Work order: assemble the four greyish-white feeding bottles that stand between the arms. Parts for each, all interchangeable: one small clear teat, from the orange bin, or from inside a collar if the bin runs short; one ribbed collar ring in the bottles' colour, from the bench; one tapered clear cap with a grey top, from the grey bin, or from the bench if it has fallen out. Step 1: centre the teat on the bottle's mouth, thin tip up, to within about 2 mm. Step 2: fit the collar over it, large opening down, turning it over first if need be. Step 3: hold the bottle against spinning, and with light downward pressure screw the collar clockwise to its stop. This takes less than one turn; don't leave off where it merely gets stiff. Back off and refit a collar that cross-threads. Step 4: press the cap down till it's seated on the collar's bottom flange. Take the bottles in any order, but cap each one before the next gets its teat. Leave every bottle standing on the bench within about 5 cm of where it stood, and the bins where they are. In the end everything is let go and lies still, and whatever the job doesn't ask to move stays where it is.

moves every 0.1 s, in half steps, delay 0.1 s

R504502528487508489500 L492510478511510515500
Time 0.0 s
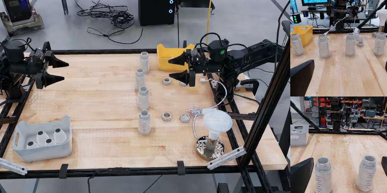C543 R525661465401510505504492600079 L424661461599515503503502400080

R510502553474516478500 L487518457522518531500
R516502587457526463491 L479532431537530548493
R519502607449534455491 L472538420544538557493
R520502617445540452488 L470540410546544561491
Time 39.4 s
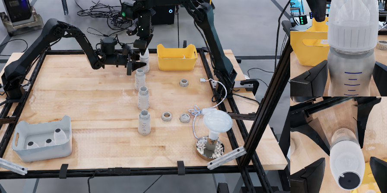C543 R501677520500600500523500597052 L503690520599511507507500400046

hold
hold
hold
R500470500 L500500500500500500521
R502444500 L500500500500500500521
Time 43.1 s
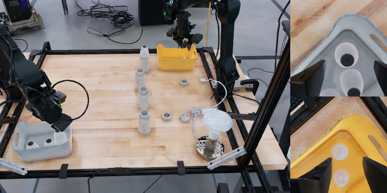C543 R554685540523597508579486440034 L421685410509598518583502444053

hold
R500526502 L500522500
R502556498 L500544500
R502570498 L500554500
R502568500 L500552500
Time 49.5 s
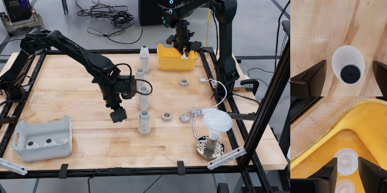C543 R554696540523597508579486440022 L475695433517598507533501405050

L503446510499504480500
L506466534501508462506
L510480557502512448506
L516492591507514431510
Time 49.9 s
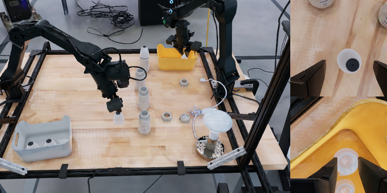C543 R554696540523597508579486440022 L476686437535594505528495404054

L520492615513514421507
L519492627518510417510
L515494629520506418507
L515490623523502420509
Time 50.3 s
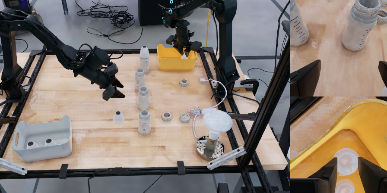C543 R554696540523597508579486440022 L480685463583555508515492401067

L514490619525498422506
L510494592520496440506
L505496566515494459500
L502500532507496481500
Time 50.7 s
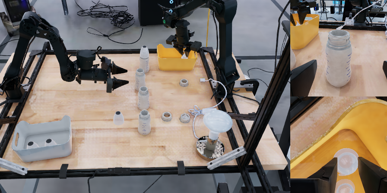C543 R554696540523597508579486440022 L483684483598515514515498401075

L501500510504498494500
hold
hold
hold
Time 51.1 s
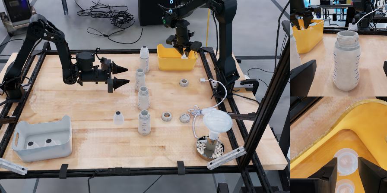C543 R554696540523597508579486440022 L484684484598511515515499401075

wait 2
L524512504500500500494
L551526509500500500494
L563526510500500500492
L563522510
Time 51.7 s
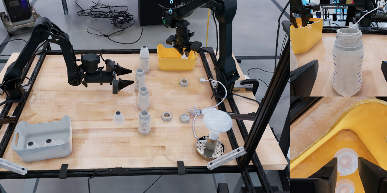C543 R554696540523597508579486440022 L491688485598511515515500401068

L549512507
L532504506
L514502503500500500492
L506500502500500498492
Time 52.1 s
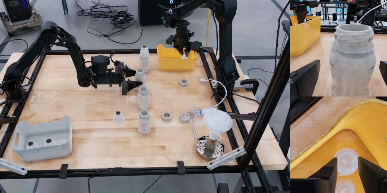C543 R554696540523597508579486440022 L498690486598511515515500401065

L500502502500500500495
L500500502
hold
hold
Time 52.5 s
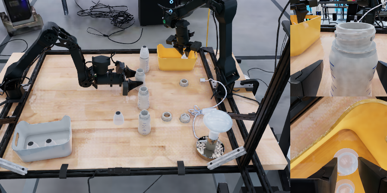C543 R554696540523597508579486440022 L499690486598512515515500401058

L500498500500500500460
L500498500500500500460
L500498500500500500460
L500502500500500500460
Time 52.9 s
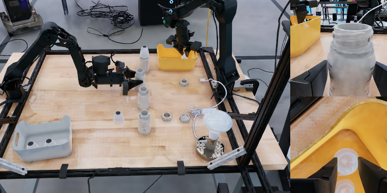C543 R554696540523597508579486440022 L499690486598511515515500401046

L500502500500500500460
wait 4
R485474487498480502490
R470448472494462502490
R451416455494436504490
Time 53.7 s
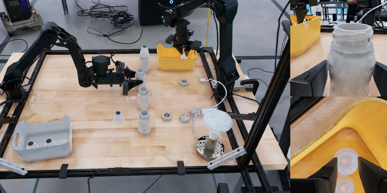C543 R552693538521597509583487446022 L499690486598511515515500401046

R440396448494422504504
R434390440494414504500
R431396437494414504490
R419426423496412504490
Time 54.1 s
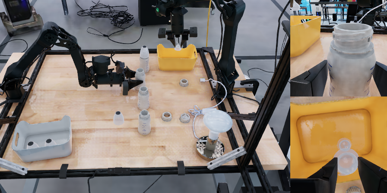C543 R538670526510599514599489505022 L499690486598511515515500401046

R406454414500410504504
R399482407502412504500
R397492405502414504490
R397500405502416502490
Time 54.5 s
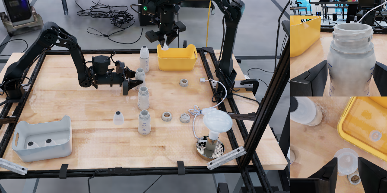C543 R519664507498599516578492562022 L499690486598511515515500401046

R397500405504416502504
R404504410508416503500
R410504418508416505490
R440516446506440504490
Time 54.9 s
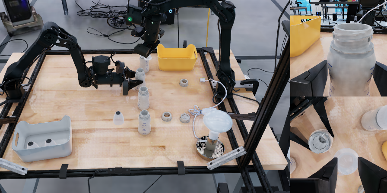C543 R502665491487598515538490592022 L499690486598511515515500401046

R466526468504464502504
R487544489502486500500
R496554496502492500490
R500536500
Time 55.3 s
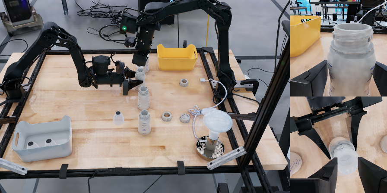C543 R496671485482598514515489598022 L499690486598511515515500401046

R500510500500498500504
hold
R500498500500500500490
hold
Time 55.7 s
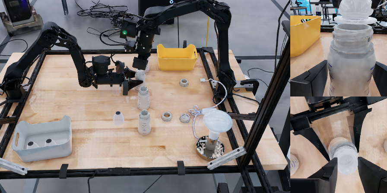C543 R496675485483598514514489598022 L499690486598511515515500401046

R500500502500500500504
hold
R500500500500500500490
hold
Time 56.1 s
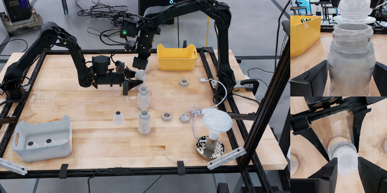C543 R496674485483598514514489598022 L499690486598511515515500401046

R500500500500500500504
R500506502
R498512502500500500490
R500510502
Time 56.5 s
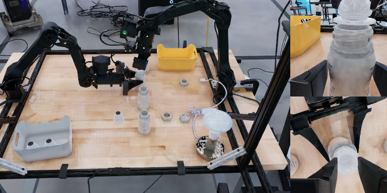C543 R496675485483597514514489598022 L499690486598511515515500401046

R500504500500500500504
R500500500500500500516
R500500498500500500516
R500500500500500500512
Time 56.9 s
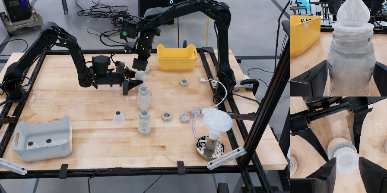C543 R496676485482597514514489598030 L499690486598511515515500401046

hold
hold
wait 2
R502472500
R502444500
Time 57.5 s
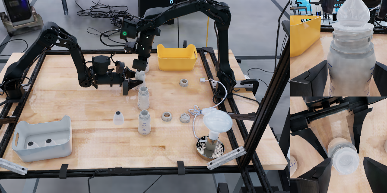C543 R496675485482597514514489598036 L499690486598511515515500401046

R514452503504482496500
R528478504505464492500
R555512508509428483500
R577532511512404477500
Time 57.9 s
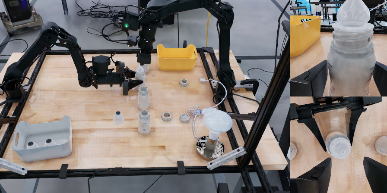C543 R500668486484598513496486599036 L499690486598511515515500401046

R589544512512390475506
R587540512508388477506
R587540514507388479507
R587542512505386480500
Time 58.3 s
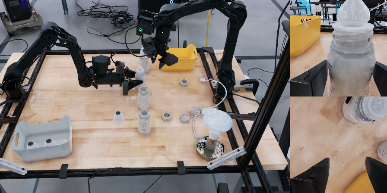C543 R517675489490599509428487568042 L499690486598511515515500401046

R587540512503388484505
R587542512499386484500
R587542512497386486500
R585540512497388488500
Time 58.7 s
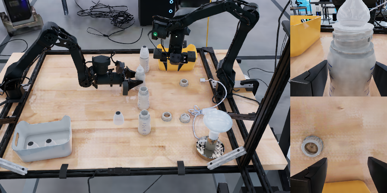C543 R535683492497600503400497496046 L499690486598511515515500401046

R567532509495412492500
R549524507496436494500
R524512504498470498500
R508504501500490498500
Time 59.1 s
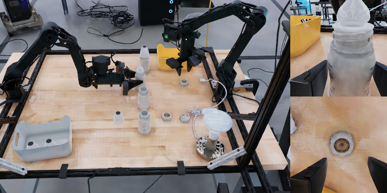C543 R547689494501600498418500443046 L499690486598511515515500401046

hold
hold
hold
hold
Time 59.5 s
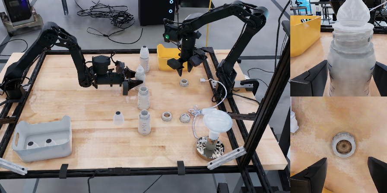C543 R548689494501600498418500442046 L499690486598511515515500401046

R504524500
R506546498
R504556498
R500554500
R502542500
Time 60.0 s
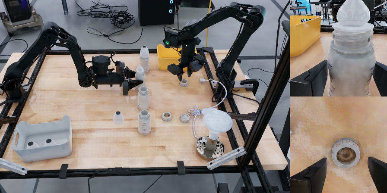C543 R548699494501600498418500442046 L499690486598511515515500401046

R502530500
R500514500
R500504500
hold
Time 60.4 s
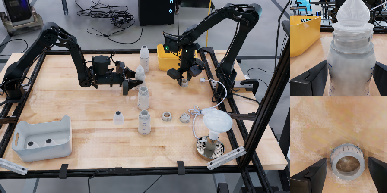C543 R549702493501600498418500442046 L499690486598511515515500401046

hold
hold
R500500500500500502460
R500500500500498502460
R500500500500500500462
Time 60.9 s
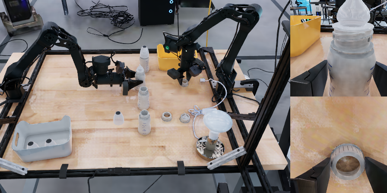C543 R549702494501600498418500442038 L499690486598511515515500401046

R500502500500500500462
R500500500500500500463
R500478500
R500456500
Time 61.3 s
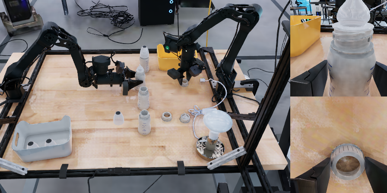C543 R548701494500600499418499442038 L499690486598511515515500401046

R500466500
R500490500
hold
hold
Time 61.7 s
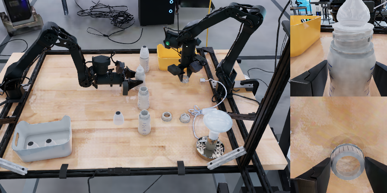C543 R549697494501600499418500442038 L499690486598511515515500401046

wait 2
R476484496500494500490
R453468493500488500490
R421448489500478502490
R407438488500474502490
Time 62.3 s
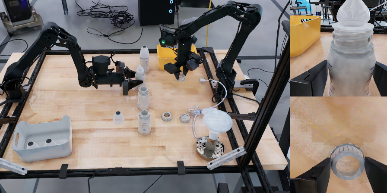C543 R540691493501600499423500436038 L499690486598511515515500401046

R397432485500472500490
R395432485500472500490
R395432485500472500490
R397432485500472500490
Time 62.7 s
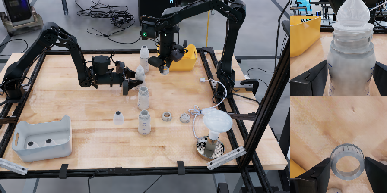C543 R521680490501600499436500424038 L499690486598511515515500401046

R397432485500472502490
R401432485500472502490
R423452489500478500490
R445470492500484500490
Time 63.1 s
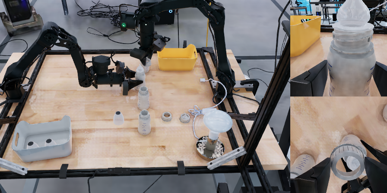C543 R502668487501600499451499413038 L499690486598511515515500401046

R472506494500492500490
R486532499
R496544500
R498544500
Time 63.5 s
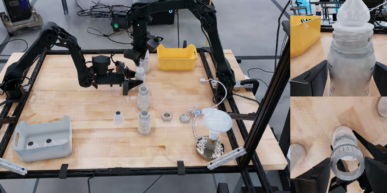C543 R496671486501600499456499410038 L499690486598511515515500401046

R500526500
R500508500
hold
hold
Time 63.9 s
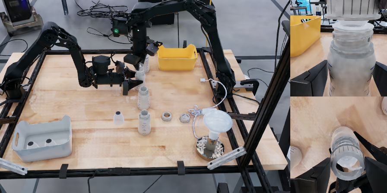C543 R496674486501600499456499410038 L499690486598511515515500401046

hold
hold
R500504500
R502508498
R502506498
